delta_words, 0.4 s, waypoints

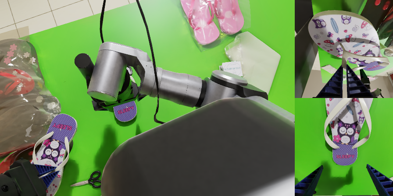R -79 857 164, -1 100 -1, 95 1 30, 100. L -254 766 -42, 35 91 22, -55 1 84, 10. Camera 939, 0 98 21, 100 0 0

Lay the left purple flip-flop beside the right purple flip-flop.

R right 2 down 2 away 4 tipaway 1 tipright 1 open 1 L right 1 up 1 away 2 tipaway 0 close 10
